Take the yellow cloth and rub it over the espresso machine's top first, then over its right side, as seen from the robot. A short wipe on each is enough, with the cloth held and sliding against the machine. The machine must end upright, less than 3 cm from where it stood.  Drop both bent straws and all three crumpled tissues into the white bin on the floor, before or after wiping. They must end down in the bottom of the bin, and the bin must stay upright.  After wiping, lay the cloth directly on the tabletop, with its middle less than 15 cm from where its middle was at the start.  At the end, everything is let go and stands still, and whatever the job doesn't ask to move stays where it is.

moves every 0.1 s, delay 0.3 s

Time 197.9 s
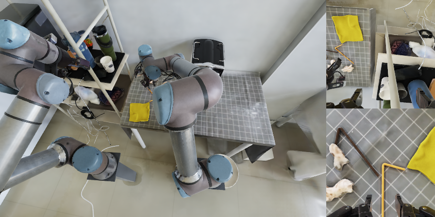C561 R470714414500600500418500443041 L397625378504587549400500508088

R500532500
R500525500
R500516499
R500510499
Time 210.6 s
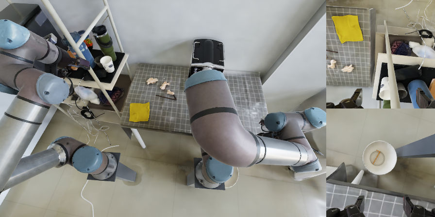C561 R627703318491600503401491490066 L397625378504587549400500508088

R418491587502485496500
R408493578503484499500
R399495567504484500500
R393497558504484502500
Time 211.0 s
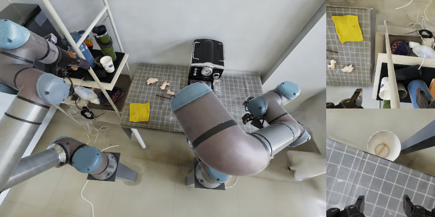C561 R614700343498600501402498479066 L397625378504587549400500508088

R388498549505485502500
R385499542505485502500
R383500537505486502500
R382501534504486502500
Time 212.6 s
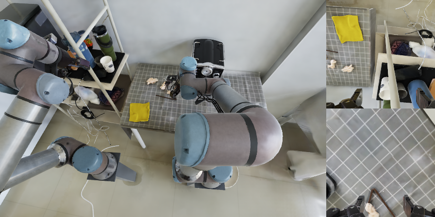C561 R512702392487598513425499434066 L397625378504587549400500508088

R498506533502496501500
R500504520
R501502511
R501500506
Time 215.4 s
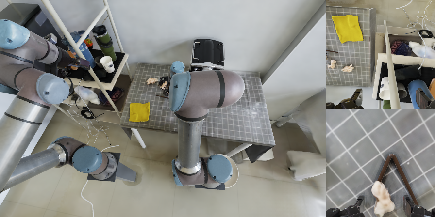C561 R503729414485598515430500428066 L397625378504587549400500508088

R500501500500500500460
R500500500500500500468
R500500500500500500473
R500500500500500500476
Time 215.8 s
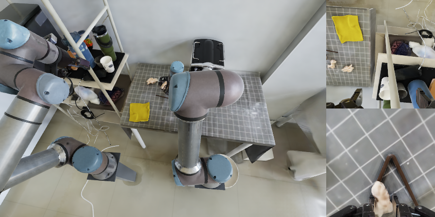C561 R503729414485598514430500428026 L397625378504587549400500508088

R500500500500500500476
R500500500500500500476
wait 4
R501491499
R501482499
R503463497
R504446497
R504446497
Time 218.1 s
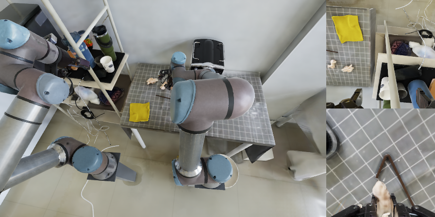C561 R504712412485598514430500428024 L397625378504587549400500508088

hold
R499499492500502500490
R498497485500503500490
R499493463499509500490
R501489444498514500490
R516486427496521499490
R530484416495527499490
R554485415494531499490
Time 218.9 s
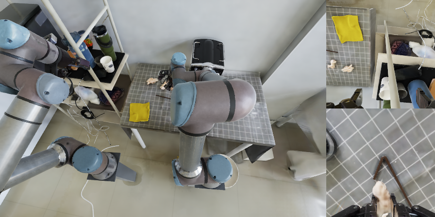C561 R504711409486598514428500431024 L397625378504587549400500508088

R573486419494533499490
R589489428494533499490
R600491436494532499490
R606492442494531499490
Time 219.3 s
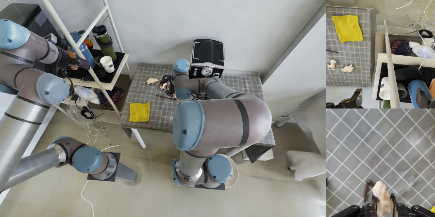C561 R510707391489598513416498446024 L397625378504587549400500508088

R609493446494531499490
R611493448494530499490
R612493449494530499490
R612493448494530499490
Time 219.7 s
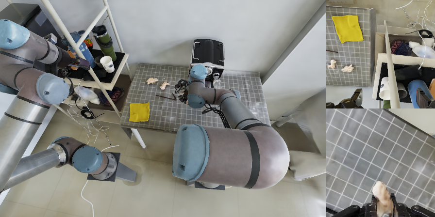C561 R534704375493599511404497471024 L397625378504587549400500508088

R611493448494530499490
R610493444494531499490
R608493441494532499490
R605493436494534499490
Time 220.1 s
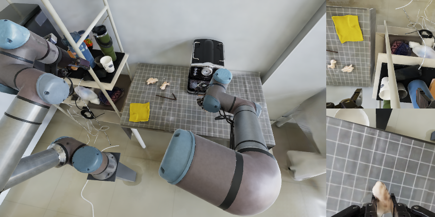C561 R561702363496600508400497496024 L397625378504587549400500508088

R602493431493536499490
R591494428494539505490
R582494427495542510490
R569495426497544515490
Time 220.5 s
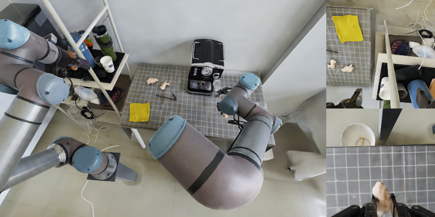C561 R588700350499600504403498523024 L397625378504587549400500508088

R559496425498546519490
R547497424499546521490
R538498423500547522490
R529500423500547522490
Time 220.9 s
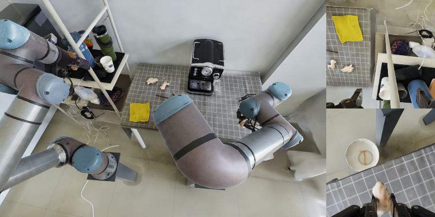C561 R608699333493600501416494554024 L397625378504587549400500508088

R523503424500547522490
R517508429500547522490
R513513434500547523490
R509520443500546522490
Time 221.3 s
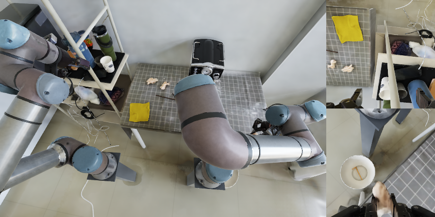C561 R620698312475597507450481585024 L397625378504587549400500508088

R506526450501546522490
R503545455501534517490
R500563458501523511490
R494585470500513507490
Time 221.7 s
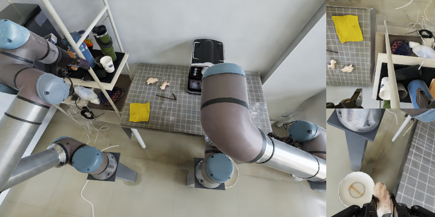C561 R623702297463591519490475596023 L397625378504587549400500508088

R488600481500507504490
R483611493500503502490
R480616503
R478619509
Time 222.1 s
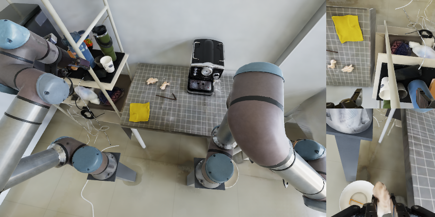C561 R623718288459587528511475596023 L397625378504587549400500508088

R476619512
R476620514
R475620515
R475620516
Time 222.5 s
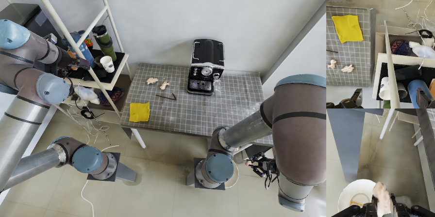C561 R619746288459587528512475596023 L397625378504587549400500508088

R475620516
R475619516
R476618515
R477606514
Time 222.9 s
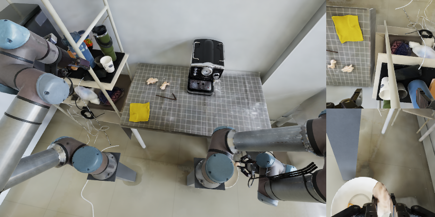C561 R614775291459587528512475596023 L397625378504587549400500508088

R479595513
R483574510500500500536
R487556508500500500537
R491536506500500500537
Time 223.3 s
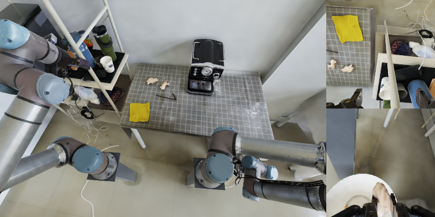C561 R610799294459587528512475596023 L397625378504587549400500508088

R494521504500500500537
R496511502500500500535
R497505501500500500521
R498503501500500501506
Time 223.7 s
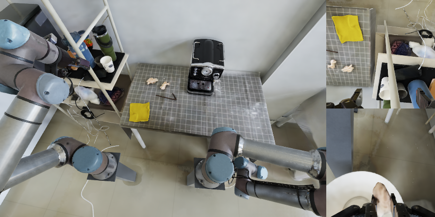C561 R607815296459587528512475596038 L397625378504587549400500508088

R498501501
hold
hold
hold
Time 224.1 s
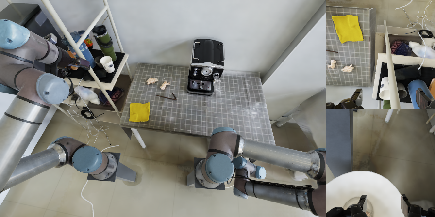C561 R607816296459587528513475596059 L397625378504587549400500508088

hold
hold
hold
hold
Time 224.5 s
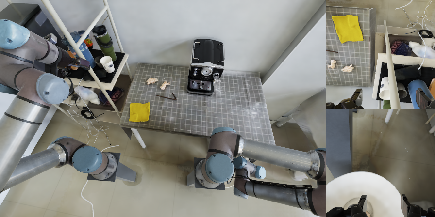C561 R606816296458586528513475596059 L397625378504587549400500508088

R502493499500500499483
R504485498500500499483
R507463495500500499483
R511443493
R514420490500500500489
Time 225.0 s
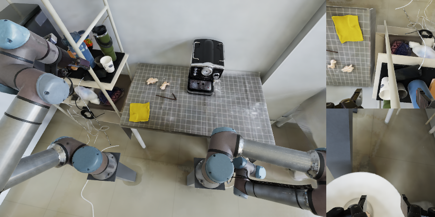C561 R606815296458586528513475596059 L397625378504587549400500508088

R516403489
R518392488
R518385487
R518382487
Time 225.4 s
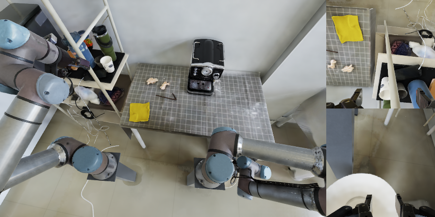C561 R609803295458587528513475596042 L397625378504587549400500508088

R517380487
R517379487
R517379487
R518379487
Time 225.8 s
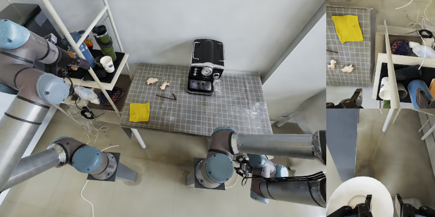C561 R614777292458586528513475596042 L397625378504587549400500508088

R518378487
R516378493
R515378498
R509389511500498499500
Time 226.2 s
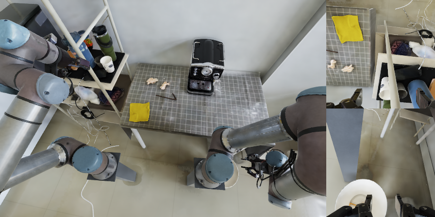C561 R619744288458586528513475596042 L397625378504587549400500508088

R505400522500496498500
R500421531501484493500
R496439536501474489500
R493456541502464485500
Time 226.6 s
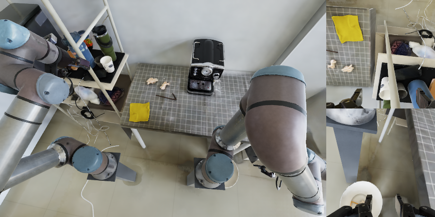C561 R622720287458586528512475596042 L397625378504587549400500508088

R491467545502458483500
R488476551502455481500
R486482556503453481500
R484488561503452480500
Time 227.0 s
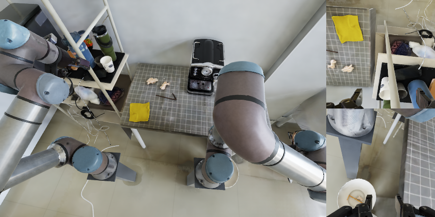C561 R622702297461590519488474596042 L397625378504587549400500508088

R480494565503452481500
R475497567503452481500
R471499567502452481500
R464500566503452480500
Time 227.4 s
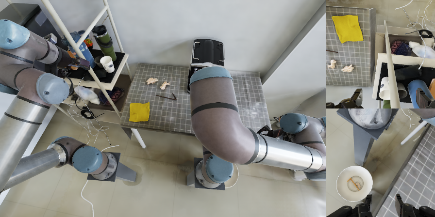C561 R618698311471595508448477582042 L397625378504587549400500508088

R458500564503452480500
R450500562503452481500
R443500560503452483500
R431500559503451488500
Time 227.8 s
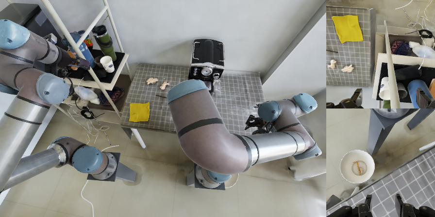C561 R612698325483598501420485559042 L397625378504587549400500508088

R421501558502450492500
R409501555502449495500
R401501553501449498500
R393502548501450499500
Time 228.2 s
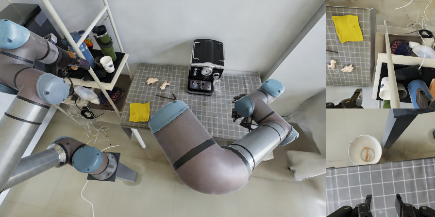C561 R597698341498600499401498517042 L397625378504587549400500508088

R388502544500451500500
R385501540500452500500
R383502537500454500500
R382502535500454500500
